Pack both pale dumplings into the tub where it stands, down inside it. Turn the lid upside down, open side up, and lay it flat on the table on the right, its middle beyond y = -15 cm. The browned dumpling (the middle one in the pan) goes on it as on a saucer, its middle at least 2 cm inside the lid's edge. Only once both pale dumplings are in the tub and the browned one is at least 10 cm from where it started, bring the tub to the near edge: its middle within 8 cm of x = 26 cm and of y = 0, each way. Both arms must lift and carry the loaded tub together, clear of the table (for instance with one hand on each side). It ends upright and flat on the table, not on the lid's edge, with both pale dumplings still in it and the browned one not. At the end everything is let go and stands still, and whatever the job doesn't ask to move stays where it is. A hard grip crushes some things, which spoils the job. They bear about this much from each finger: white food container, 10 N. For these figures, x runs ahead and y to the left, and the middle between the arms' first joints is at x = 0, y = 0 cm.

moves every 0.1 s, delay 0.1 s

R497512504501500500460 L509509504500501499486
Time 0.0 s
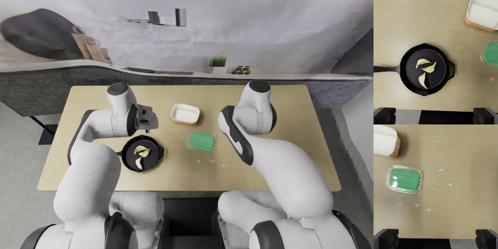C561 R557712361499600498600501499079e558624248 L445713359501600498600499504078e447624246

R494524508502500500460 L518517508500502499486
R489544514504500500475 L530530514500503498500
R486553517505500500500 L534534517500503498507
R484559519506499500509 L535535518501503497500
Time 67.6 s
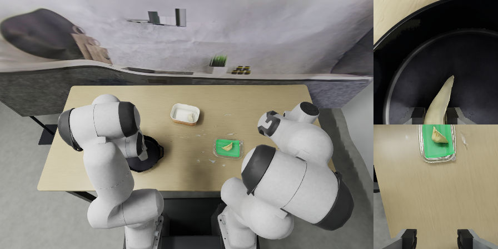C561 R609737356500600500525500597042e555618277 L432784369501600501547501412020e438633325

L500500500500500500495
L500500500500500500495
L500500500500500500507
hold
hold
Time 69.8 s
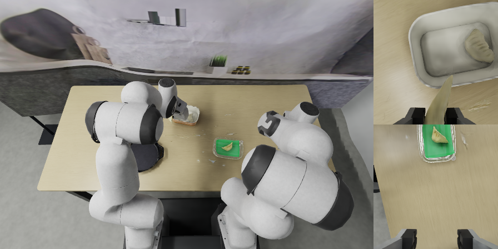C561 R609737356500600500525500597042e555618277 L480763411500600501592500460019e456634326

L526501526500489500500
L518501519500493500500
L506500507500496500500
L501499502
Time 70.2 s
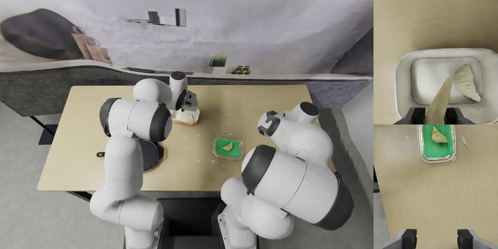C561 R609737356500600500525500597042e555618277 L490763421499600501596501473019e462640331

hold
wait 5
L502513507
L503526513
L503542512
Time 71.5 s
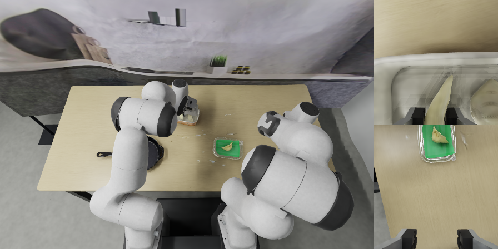C561 R609737356500600500525500597042e555618277 L491782424499600500596501474019e465652341

L500502501
L500501501500500500514
L500501501500500500512
L500501501500500500508
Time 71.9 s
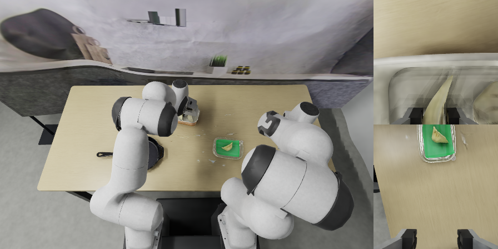C561 R609737356500600500525500597042e555618277 L491783424499600500596501474027e465653342

hold
hold
hold
hold
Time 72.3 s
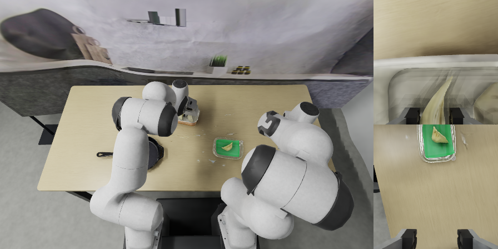C561 R609737356500600500525500597042e556618278 L491783424499600501596501474029e465652341

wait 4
R489504508 L500487500
R477507516500500502500 L500474500
R459514529501501504500 L499457499500498500500
R452516535502501506500 L498451497499497500500
R447518538502500506500 L494466498497487498515
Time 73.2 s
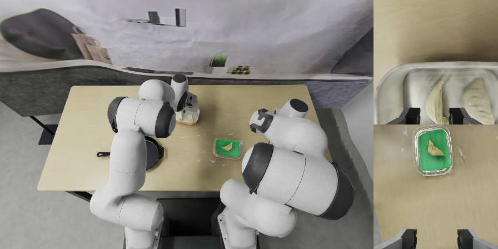C561 R594742365495600501526500597042e557618283 L491768425499600501597501476029e463647337

R447518539502500506500 L490481500494477497515
R447518539502501506500 L484499503492467495508
R447519539502501506500 L483502506491461495500
R446518539502501506500 L483504506491459494500
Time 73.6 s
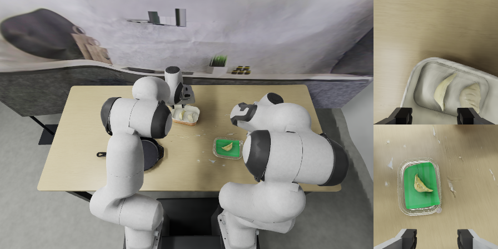C561 R574749379487599503526500597042e560619295 L485764426506600493599496515045e461644335

R446518539502501506500 L483504505491458495500
R446518540502500506500 L483504505491457494500
R447518540502500506500 L482503506490457494500
R447518540502501506500 L484503506491461494500
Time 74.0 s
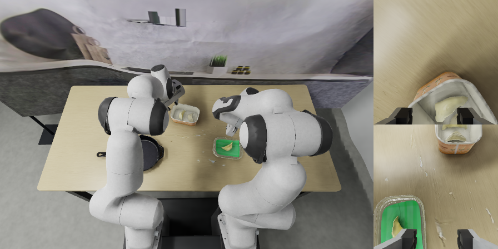C561 R551756394479598506526500597042e560625311 L477766428520597488569495572044e457646338

R447518539502501506500 L486503505492465495500
R450517537502500506500 L492502503495475497500
R453516535501500505500 L494501501497484498500
R467511526501501504500 L498500500499492499500
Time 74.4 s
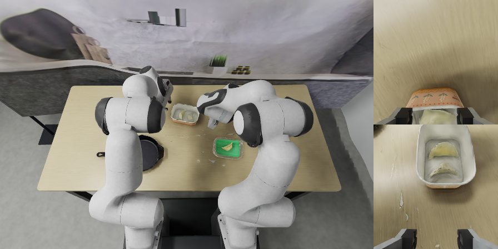C561 R529764409470595508526500596042e559633326 L471767430531595489531501595044e455647339

R477507518
R492503507
R498500503
hold
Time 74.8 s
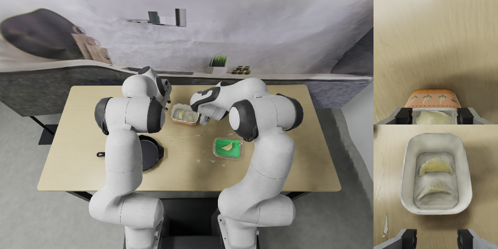C561 R521766415468594509527500596042e557638333 L471767430532594490526501596044e455647339

hold
hold
hold
hold
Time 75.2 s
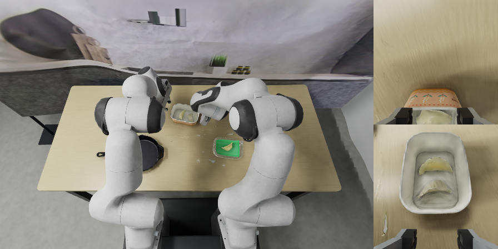C561 R521766415468594509527500596042e557639333 L471767430532594490526501596044e455647339

R497515500 L502515500
R495530500 L504531499500501500500
R489539502 L508540498
R487535505 L511535499
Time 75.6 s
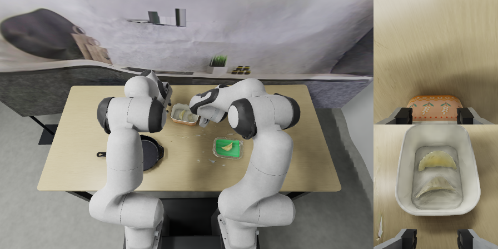C561 R520774415468594508527501596042e557642337 L472775429532594490527501596044e455650342

R487515505 L511514500
R490503504 L509502499
R496498502 L505498500
L502500499
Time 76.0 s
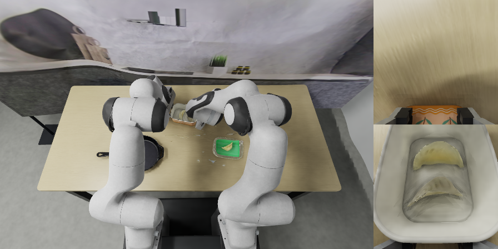C561 R516780416468594509527500596042e556648342 L475781429532594491527500596044e457654344

L502501499
L502500500
L502500500
L502500500
L502500499
L502500499
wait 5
R499487501 L502488499
R498475501 L502476499
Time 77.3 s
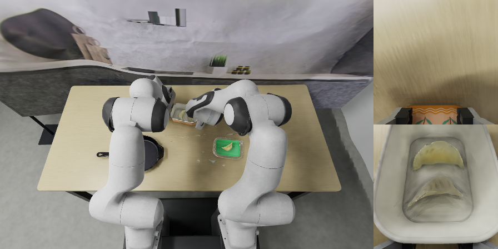C561 R516780416468594509527500596042e556646340 L476780429532594491527500596044e457652343

R499465493 L502466490
R500465485500499501500 L502466480499499500500
R503480469500497501500 L504481462499497501500
R504490460500495501500 L505491450500495501500
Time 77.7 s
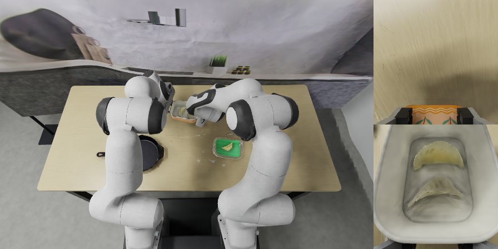C561 R516768413468594508526500597042e556639333 L476768424532594490525501597044e456645337

R505498451500494500500 L506499440501494500500
R505498450501494500500 L505499438501493500500
R505498449501494501500 L506499437500494500500
R505499448501494501500 L506499437501494500500
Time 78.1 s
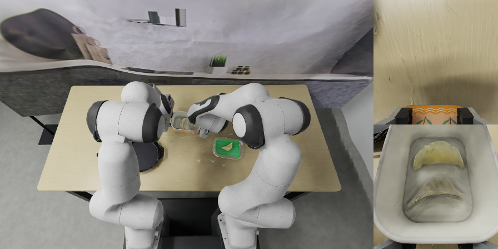C561 R519767393467594504517501599042e558632324 L477767401533594493516502599044e456634325

R505500452501494500500 L507500442501494500500
R504499456501495500500 L506500447501494500500
R503500459501495500500 L506501451501495500500
R504500460501495500500 L506501451501495500500
